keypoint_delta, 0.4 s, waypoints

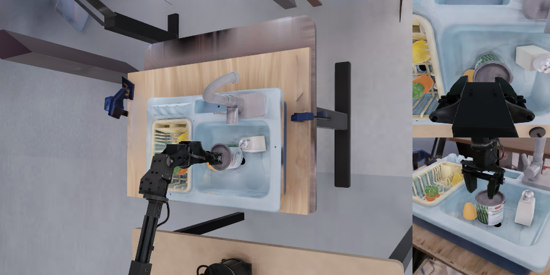R -498 717 -35, 1 100 -1, 100 -1 1, 41. Camera 820, -58 82 2, 82 58 0

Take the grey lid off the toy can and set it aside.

R492503497496500501505500499
